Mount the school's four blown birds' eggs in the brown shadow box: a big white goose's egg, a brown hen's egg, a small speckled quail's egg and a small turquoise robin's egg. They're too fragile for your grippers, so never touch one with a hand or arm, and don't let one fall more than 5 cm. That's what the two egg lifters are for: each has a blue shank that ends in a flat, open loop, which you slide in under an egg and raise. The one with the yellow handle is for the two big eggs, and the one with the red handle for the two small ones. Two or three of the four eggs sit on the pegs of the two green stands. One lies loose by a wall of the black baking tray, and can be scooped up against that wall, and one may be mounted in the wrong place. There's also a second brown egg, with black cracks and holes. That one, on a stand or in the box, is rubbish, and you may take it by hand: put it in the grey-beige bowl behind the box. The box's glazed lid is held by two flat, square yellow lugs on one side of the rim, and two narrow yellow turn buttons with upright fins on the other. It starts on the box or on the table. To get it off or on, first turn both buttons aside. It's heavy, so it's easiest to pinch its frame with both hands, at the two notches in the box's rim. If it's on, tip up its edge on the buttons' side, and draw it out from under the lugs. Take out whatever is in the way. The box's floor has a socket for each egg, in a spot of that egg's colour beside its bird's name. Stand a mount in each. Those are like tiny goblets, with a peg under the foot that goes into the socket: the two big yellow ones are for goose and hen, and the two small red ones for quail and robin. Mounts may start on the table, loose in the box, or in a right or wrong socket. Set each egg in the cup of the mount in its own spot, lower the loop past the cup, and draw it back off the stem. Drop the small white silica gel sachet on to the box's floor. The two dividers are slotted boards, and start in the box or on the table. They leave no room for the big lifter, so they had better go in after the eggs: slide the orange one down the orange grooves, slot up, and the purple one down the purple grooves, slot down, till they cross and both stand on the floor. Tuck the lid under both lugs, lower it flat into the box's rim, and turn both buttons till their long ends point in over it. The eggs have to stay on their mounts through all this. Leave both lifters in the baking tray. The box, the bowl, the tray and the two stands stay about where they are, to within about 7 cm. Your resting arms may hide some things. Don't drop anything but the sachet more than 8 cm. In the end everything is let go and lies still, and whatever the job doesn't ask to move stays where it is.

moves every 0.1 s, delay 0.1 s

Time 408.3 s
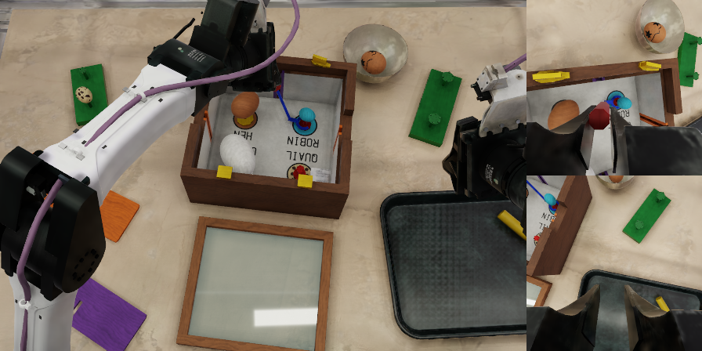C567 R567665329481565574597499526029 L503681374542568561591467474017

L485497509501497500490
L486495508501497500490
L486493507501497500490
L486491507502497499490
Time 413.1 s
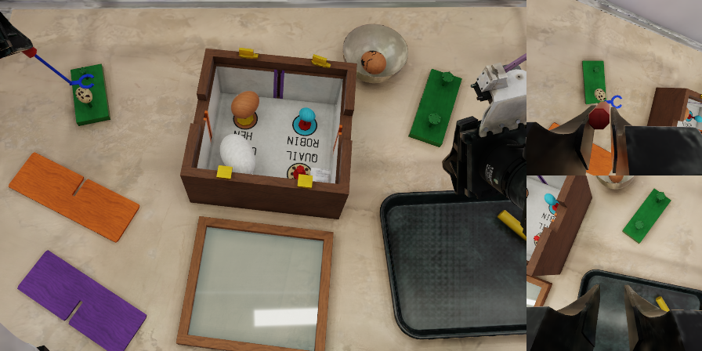C567 R567665329481565574597499526029 L406659374513566574593465515017

L470513499504502501490
L465521498503501501490
L472520499503501501490
L472527499
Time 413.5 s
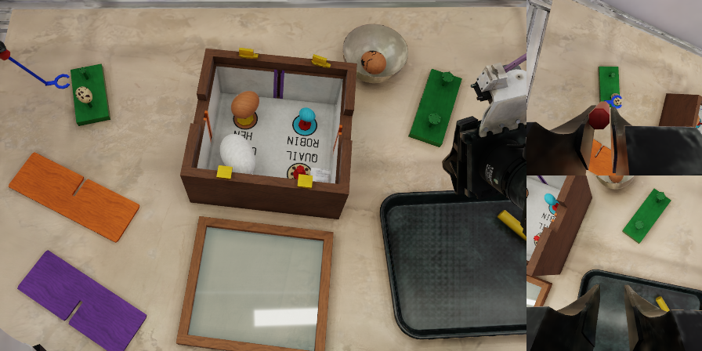C567 R567665329481565574597499526029 L396661374510565576592466517017

L477529500502502501490
L478528501503502500490
L483530501502502500490
L488528501503503500490
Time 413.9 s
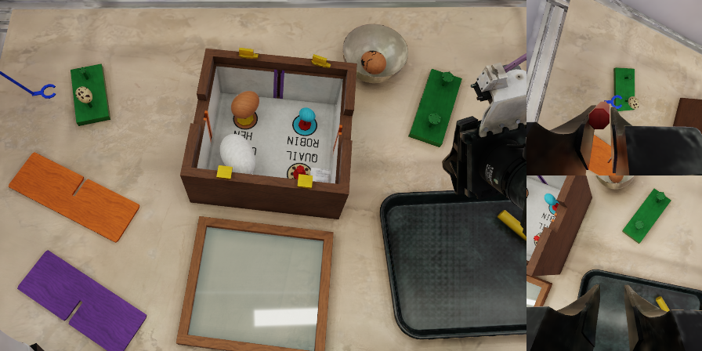C567 R567665329481565574597499526029 L388669373508565576592466520017

L495523501503504501490
L503518502503505501490
L506514502503504501490
L508512502503504501490
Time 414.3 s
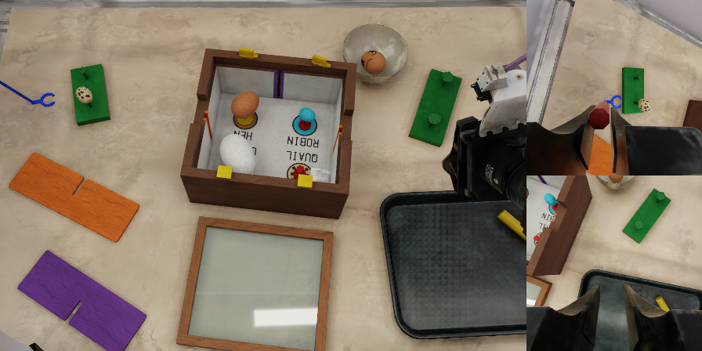C567 R567665329481565574597499526029 L386675373507565576592466520017

L508512500503504501490
L508510500502504500490
L510509500502504500490
L512508501502504500490
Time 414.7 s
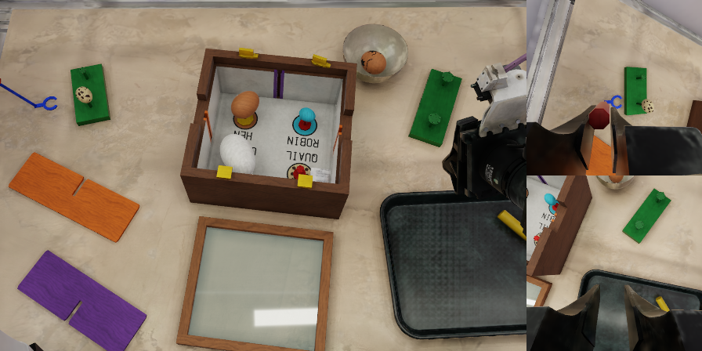C567 R567665329481565574597499526029 L386678373507565576592466520017

L512510500502503500490
L511508500502503500490
L508505499502503500490
L505501500502502501490
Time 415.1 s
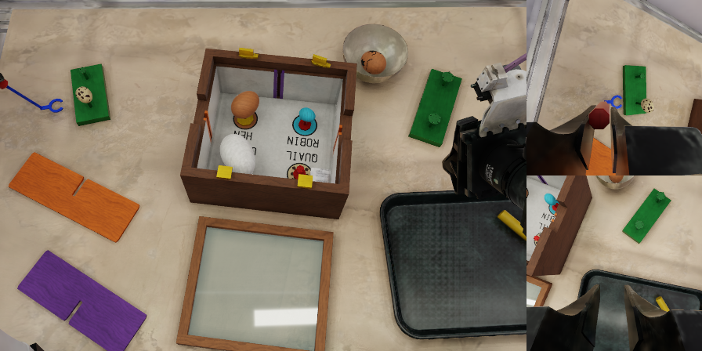C567 R567665329481565574597499526029 L388680373508565576592466519017

L505501500
L505501499
L505501499
L504501499
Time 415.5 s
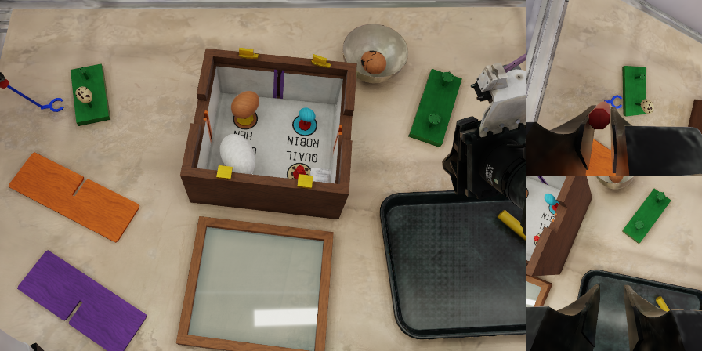C567 R567665329481565574597499526029 L388680374509564576592466518017

L503498499
L502495500
L501494500
L501494500
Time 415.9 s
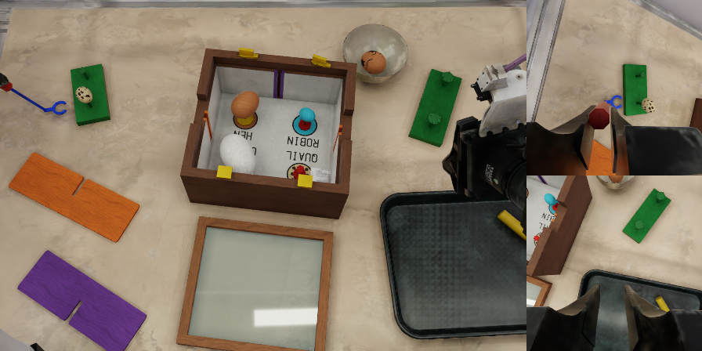C567 R567665329481565574597499526029 L389682373509564576592466518017

L501494500
L501494499
L501495499
L501497499
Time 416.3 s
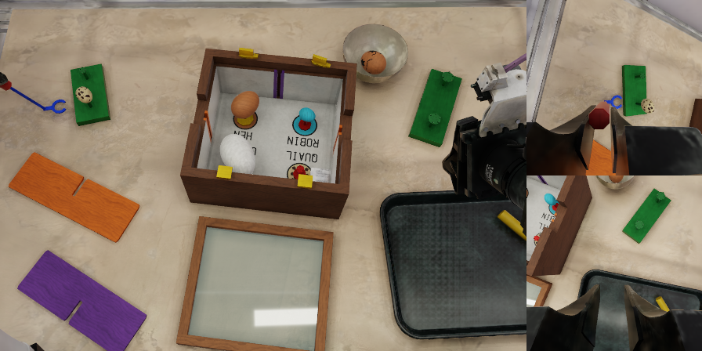C567 R567665329481565574597499526029 L389681373509564577592466518017

hold
L501502499
L501503499
L500503499
L500502500
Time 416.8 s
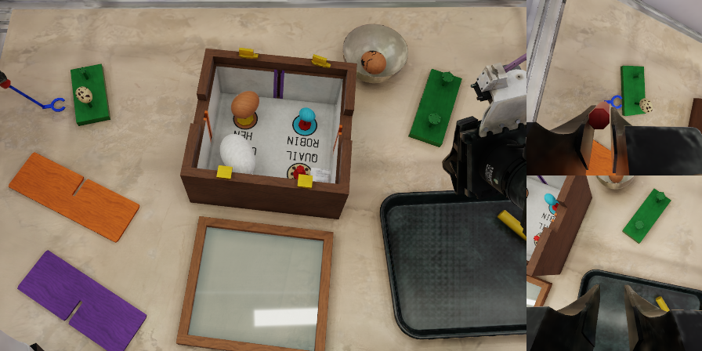C567 R567665329481565574597499526029 L389680373509563577593466517017

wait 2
L504501501500501499490
L507501502
L511501503500503499490
L513501504500503500490
L514502504500503500490
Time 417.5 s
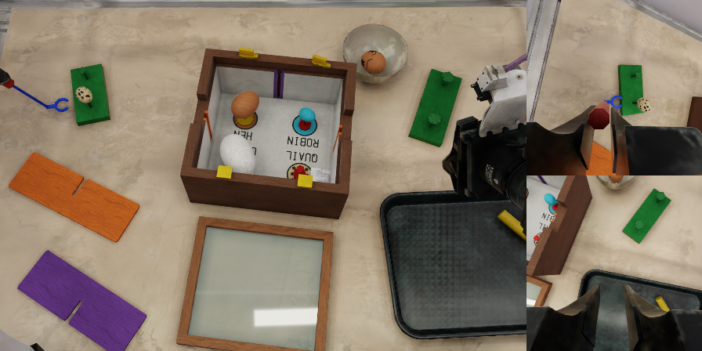C567 R567665329481565574597499526029 L391680374511563577593466515017

L513502503500503500490
L512502503
L512502503500502500490
L512501503500502500490
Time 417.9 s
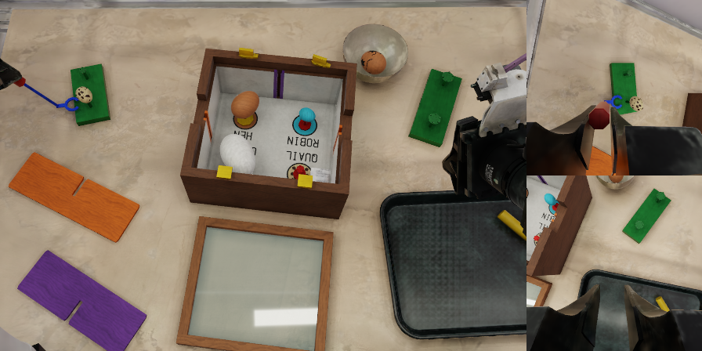C567 R567665329481565574597499526029 L396680375513563576593466512017

L512500503500503500490
L507500502
L506500502
L506500502
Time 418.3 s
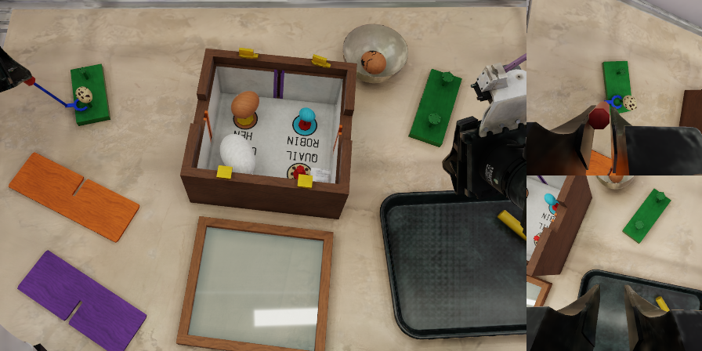C567 R567665329481565574597499526029 L399680375516563576594466509017

L507500502500501500490
L509500503500502500490
L508500503
L506500502
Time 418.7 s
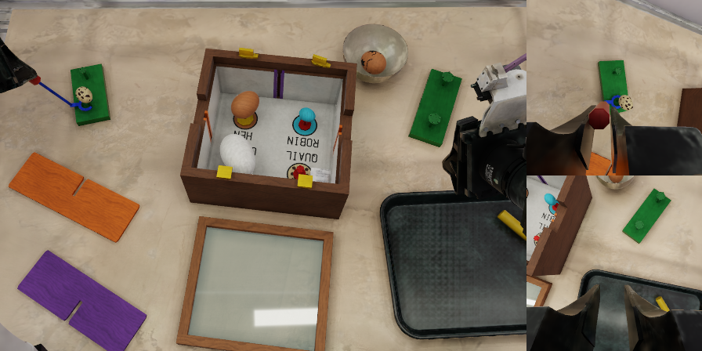C567 R567665329481565574597499526029 L402680376517563575594466507017

L504500502
hold
hold
hold
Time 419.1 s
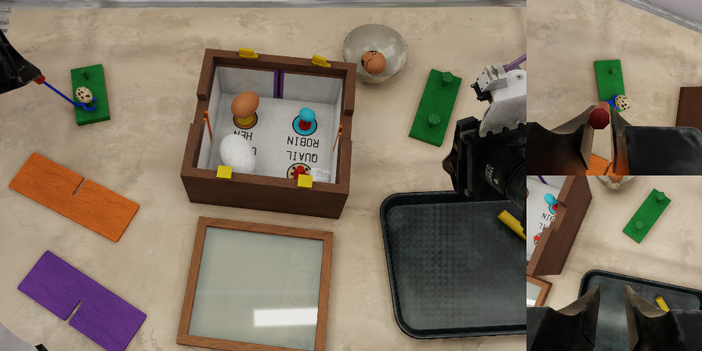C567 R567665329481565574597499526029 L403680376518563575594466506017

hold
L497500500
L495500499
L495500499
L495500499
L495500499
L495500499
L496500499
L498500499
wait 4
L499496499
L499492499502500501490
L500489499
L500485499503500501490
L501482499504500501490
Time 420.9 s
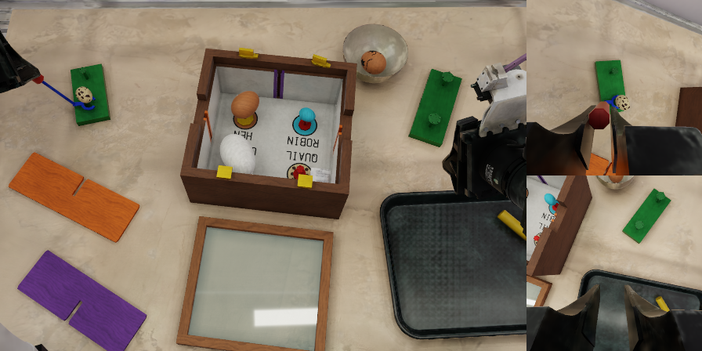C567 R567665329481565574597499526029 L403679376518563576594466506017

L501482499504500501490
L501482498504500501490
L501482498504500501490
L501480498504500501490
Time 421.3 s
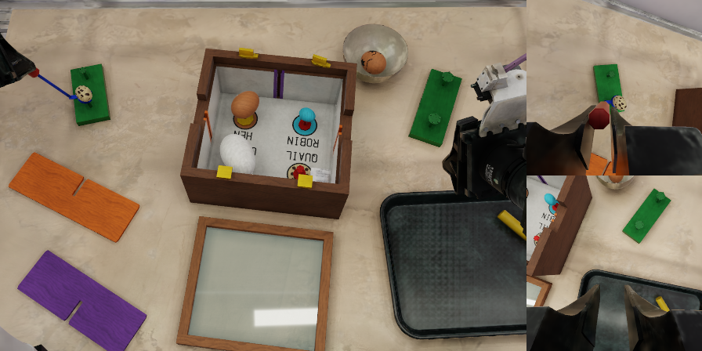C567 R567665329481565574597499526029 L403674376517560578594467505017

L501477497504500501490
L505474497498498499490
L510471496492497497490
L522471495491499497490
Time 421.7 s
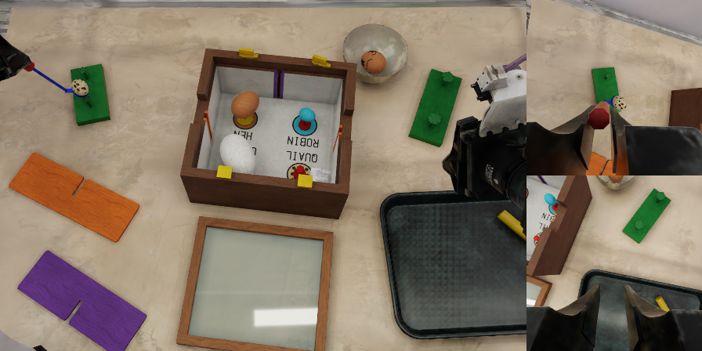C567 R567665329481565574597499526029 L403669375516558579594467504017

L531475492493501498490
L544490486492504498490
L549491482492506498490
L542486485496505499490
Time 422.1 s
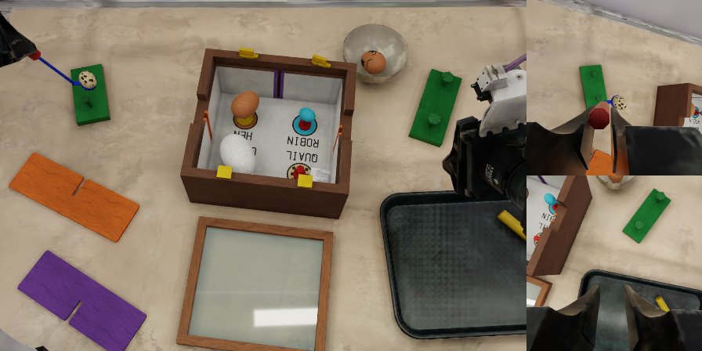C567 R567665329481565574597499526029 L411661374520561576594467502017

L540482486498504499490
L540480487498504499490
L539484488498504499490
L541486487497504500490
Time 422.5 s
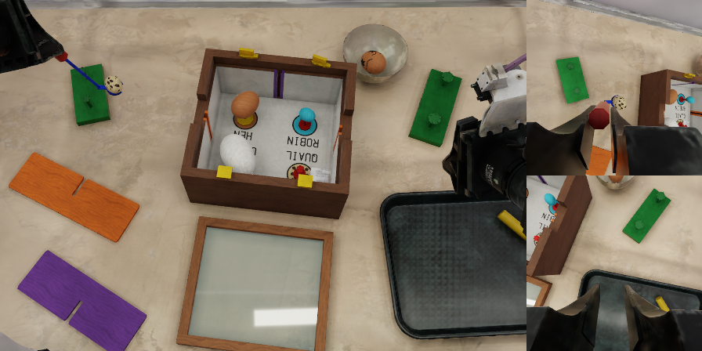C567 R567665329481565574597499526029 L424656370526562574594466495017

L542484488498504500490
L539483489499504500490
L541482489500504500490
L541481489500504500490
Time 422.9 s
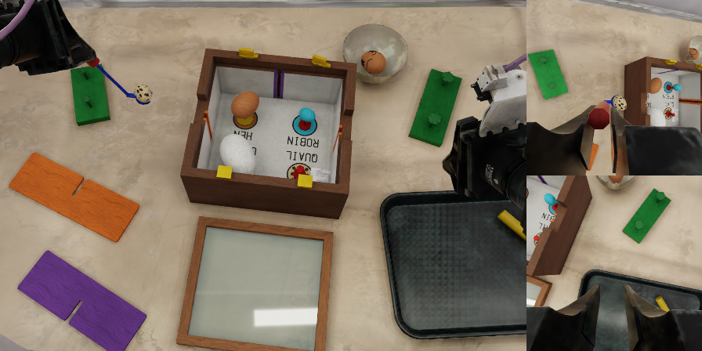C567 R567665329481565574597499526029 L437654367532563570593466489017

L538482490500503500490
L541484490500504500490
L541486489500504500490
L532488491
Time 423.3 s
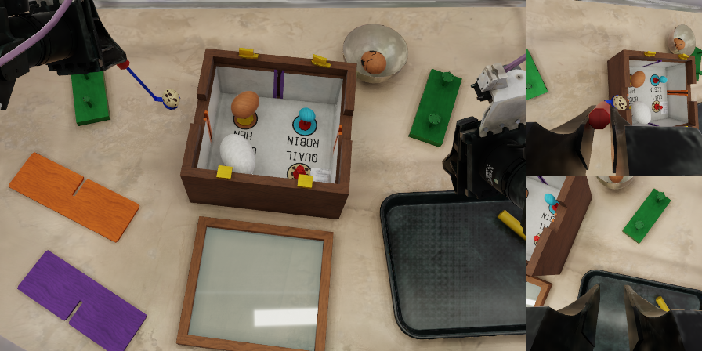C567 R567665329481565574597499526029 L449652364537563568592466482017

L532488492500502500490
L531488493500502500490
L538488491501503500490
L545491489501505500490
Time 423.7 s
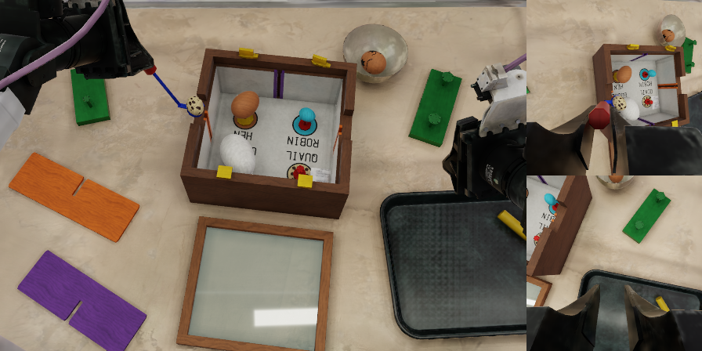C567 R567665329481565574597499526029 L459651361541564565591466476017

L541494490500504500490
L540495492500504500490
L540496494501503499490
L539497495501503500490
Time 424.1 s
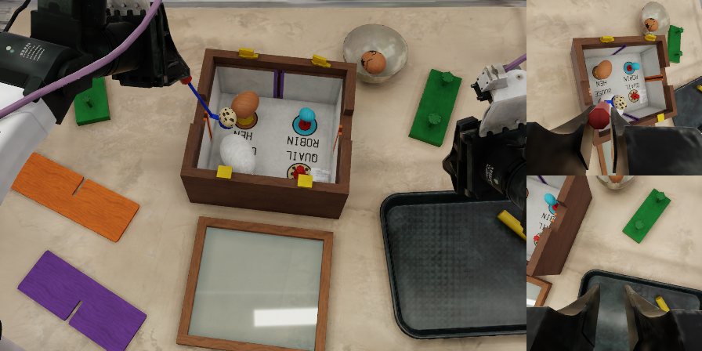C567 R567665329481565574597499526029 L472650356546564562589466469017

L543502495500504500490
L545504497500504500490
L542505500500503499490
L544508500500503500490
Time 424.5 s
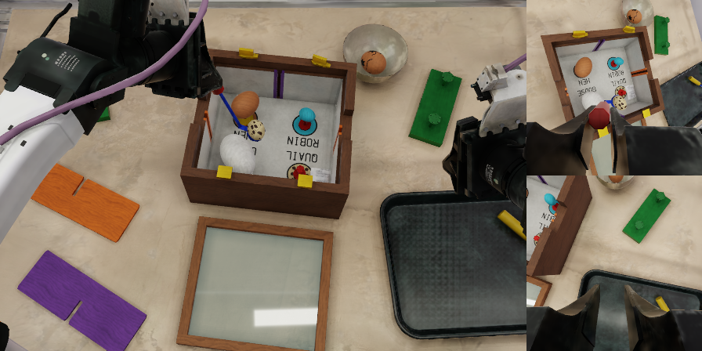C567 R567665329481565574597499526029 L484650352551564558586466462017

L546508500501503500490
L543506502502503499490
L536515505
L527524508502500499490
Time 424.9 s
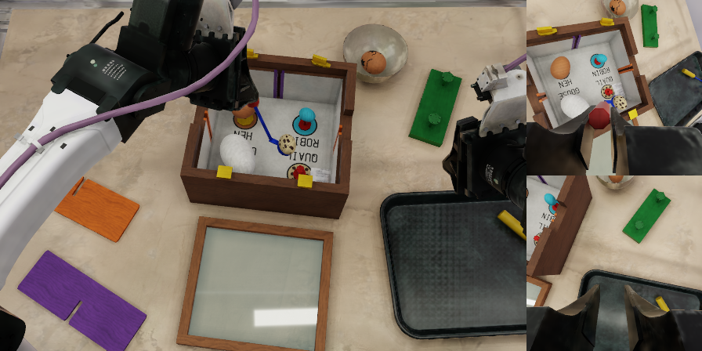C567 R567665329481565574597499526029 L496653349555564553583466456017

L518533512
L514541511
L512540511
L511534510
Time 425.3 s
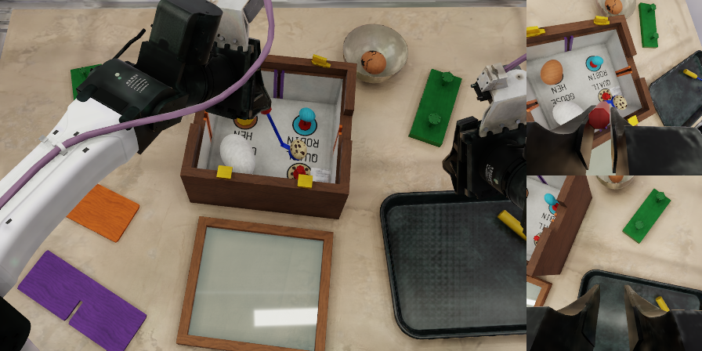C567 R567665329481565574597499526029 L500660349556563554582466455017

L510527508
L509523507
L509521506
L508517505
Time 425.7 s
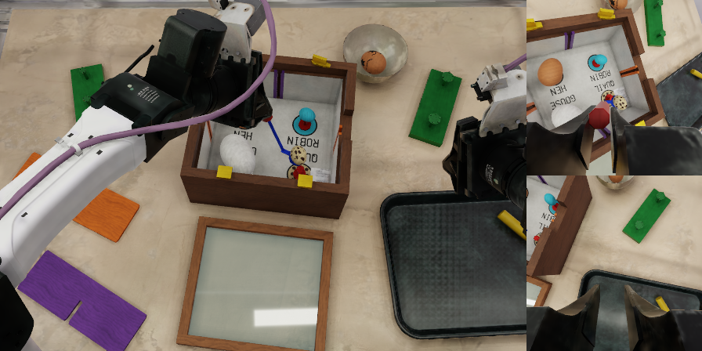C567 R567665329481565574597499526029 L500666350556563554582466455017

L508517504
L507518503
L506520502
L506521502
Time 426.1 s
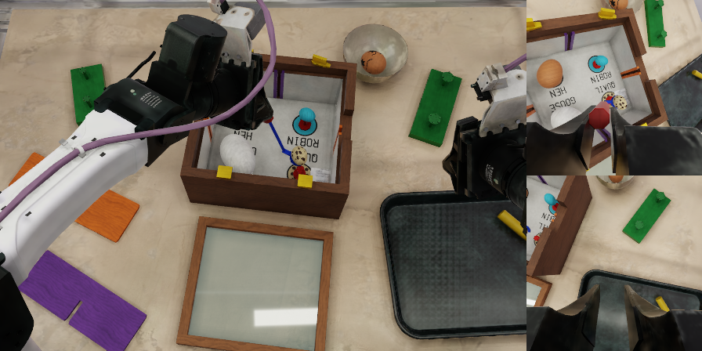C567 R567665329481565574597499526029 L500668351556562555582466454017

L506517502
L507513503
L507510503
L507511503
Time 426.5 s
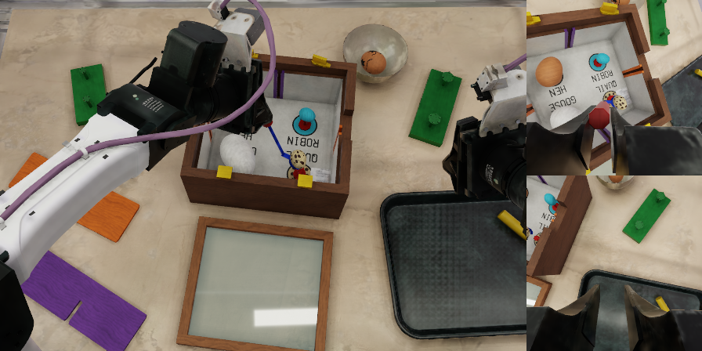C567 R567665329481565574597499526029 L500670350556562555582466454017

L507511502
L506511502
L505511502
L503509502
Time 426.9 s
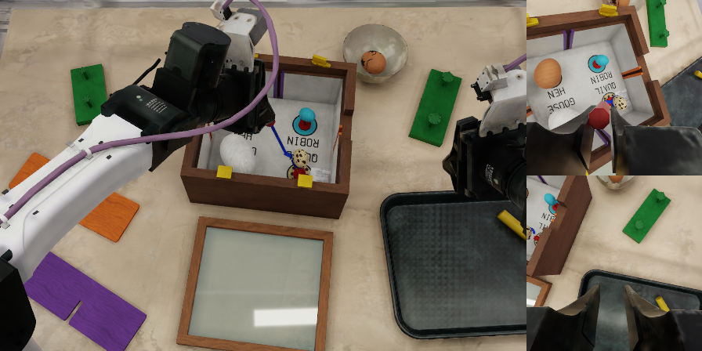C567 R567665329481565574597499526029 L501671351556562555583466455017

L501505502
hold
L500498500
L500498500
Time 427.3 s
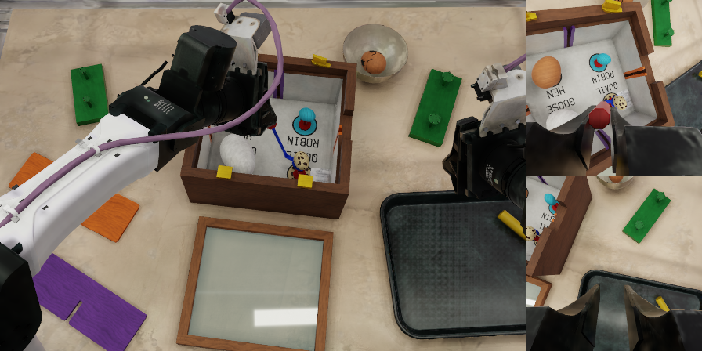C567 R567665329481565574597499526029 L502673351554563555583466457017

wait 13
L500501499
L500503498
L500505498
L500506497
L501503499
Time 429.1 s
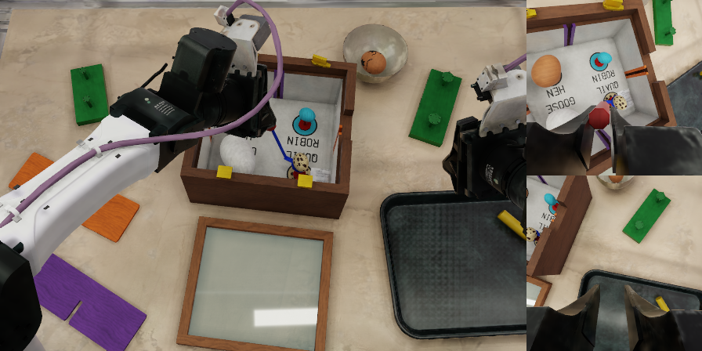C567 R567665329481565574597499526029 L501674351554564555584466457017

hold
L502497500
L502497500
L502498500
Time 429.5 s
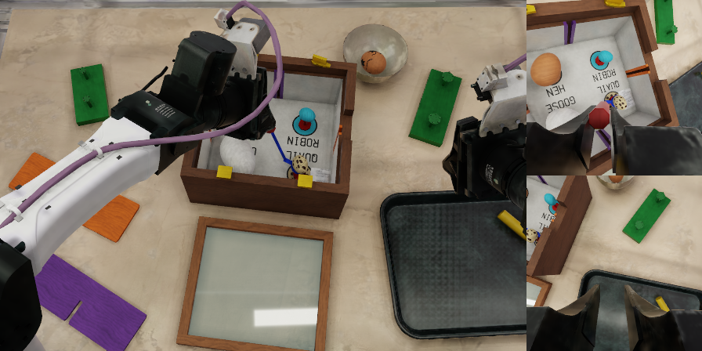C567 R567665329481565574597499526029 L501675351554564555584466457017

L501498500
hold
hold
hold
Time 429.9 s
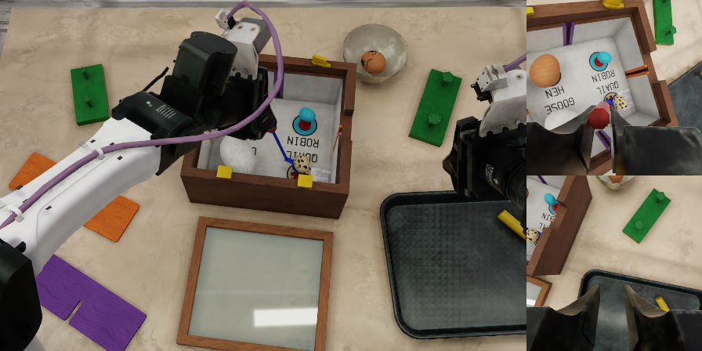C567 R567665329481565574597499526029 L502675351554563555583466456017

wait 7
L500499499
L501499498
L501499498
L501498498
hold
hold
hold
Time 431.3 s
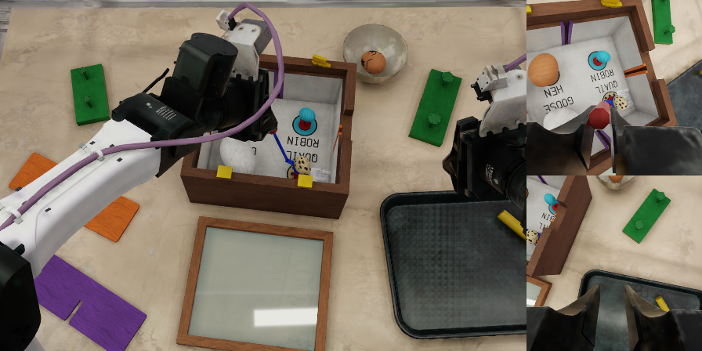C567 R567665329481565574597499526029 L502675350555563555583466456017

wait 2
L500503501499499500490
L500505501
L500507501498499500490
L500509501498500501490
L500510502
L501512502497500502490
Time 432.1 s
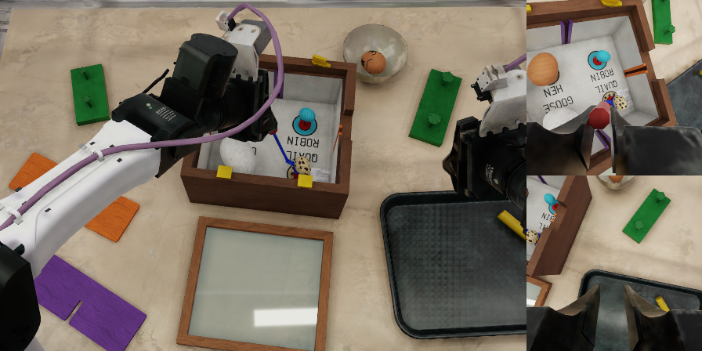C567 R567665329481565574597499526029 L502675350555563555583466456017

L501514502497500502490
L501516502496500502490
L501518502496500502490
L501520502496500503490
L501520502496500503490
L501520502496500503490
L501519502496500502490
L501518502496500502490
L501516502497500502490
L500509501
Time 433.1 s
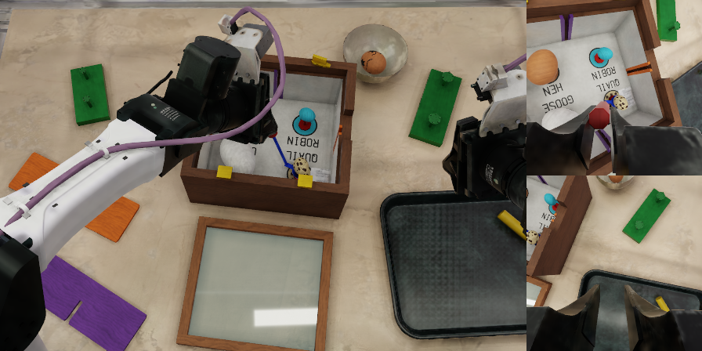C567 R567665329481565574597499526029 L502679350554566553584466457017

L500500501
L500496501
L500496501
L500496501
L500496501
L500496501
L500496501
L500496501
L500496501
L500496501
L500496501
L500496501
L500497501
L500497501
L500497501
L500497501
L500497501
L500498500
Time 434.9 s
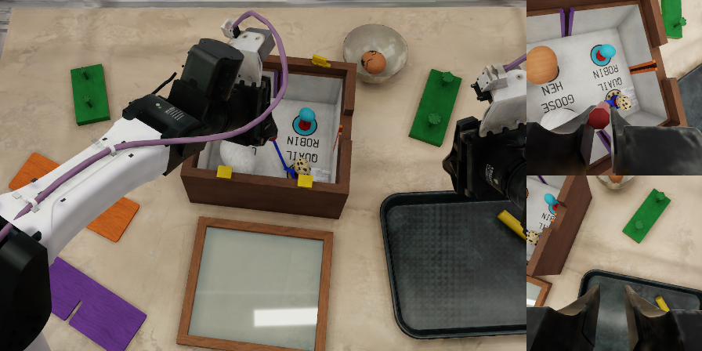C567 R567665329481565574597499526029 L502681350553567552584466458017

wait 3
R504496497499502500500 L496499503500499500490
R508492494498504500500 L492499506500498500490
R514486489496507500500 L490499507500497500490
R518479486496509500500 L490499508500497500490
R520474484496511500500 L489499508500496500490
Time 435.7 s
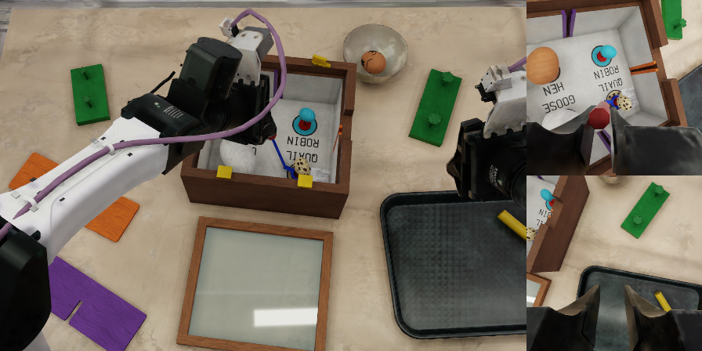C567 R569664327483567572597500523029 L502681351553567553584466458017

R520475481495511500500 L489499508500497500490
R517480481495510500500 L489496508500497500490
R515484483495509500500 L489494508501497499490
R509491487496506500500 L489492507501497499490
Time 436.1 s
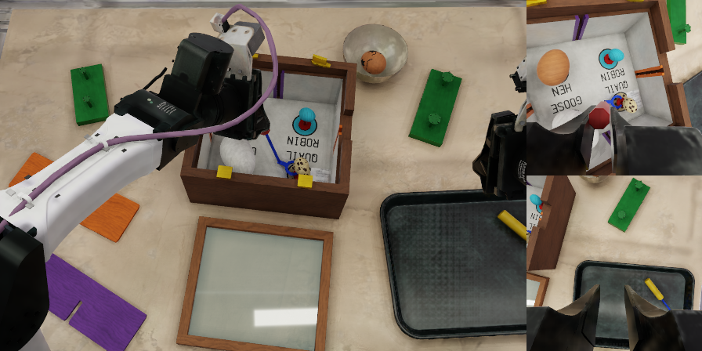C567 R575657324491569572599499513029 L499680353552566554585466460017

R505494491497504500500 L489492505501497499490
R502495494498503500500 L490491505501497499490
R501495496 L490491504502497499490
R501494498 L492486502
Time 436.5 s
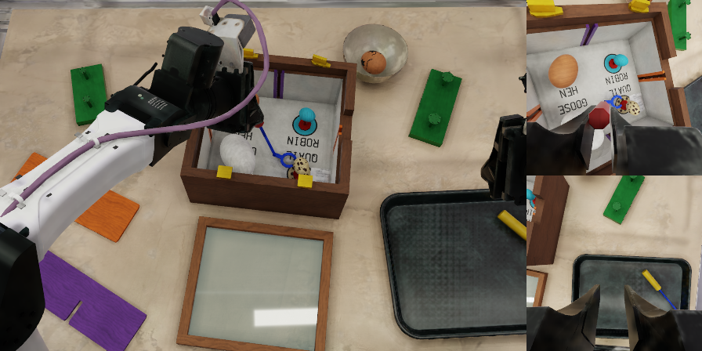C567 R577657322493572569599499510029 L496678355551565556586466462017

R501493499 L494482501
R501494500 L495478500
R500496500 L494475499
L493472496499499501490
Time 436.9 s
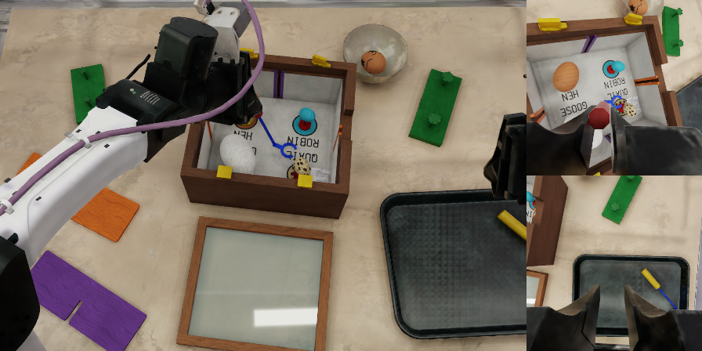C567 R577655321495571570600499508029 L496672357552562559586465461017

L492470495
L492465494497499502490
L493462494497499502490
L492475493496499502490
